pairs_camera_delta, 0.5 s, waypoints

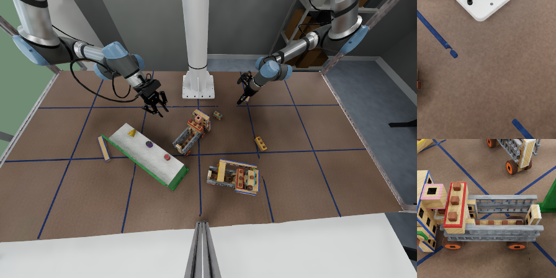R -242 -142 688, 38 63 68, -56 74 -37, 41. L 228 -272 913, -26 24 94, 62 -70 35, 44. Camera 809, 5 -42 -91

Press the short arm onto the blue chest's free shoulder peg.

R: grip=+1 | L: position x=+73 y=-61 z=+18 rotation rx=-10.2 ry=+16.0 rz=+21.8 grip=+1
